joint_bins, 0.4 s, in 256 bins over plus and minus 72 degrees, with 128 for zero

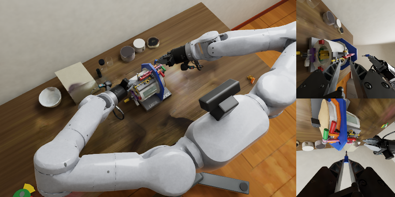R joints -5 -17 -10 -128 -65 -16 17, 415 -69 294, 54 63 -55, -47 77 42, 9. L joints -23 -32 59 -108 -154 19 -19, 402 69 241, 28 -84 -47, 2 -48 88, 23. Camera -34 286 1134, 35 -23 -91, -56 -83 0

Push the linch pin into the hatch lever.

137 98 122 150 83 108 103 0 128 128 128 128 128 128 128 70
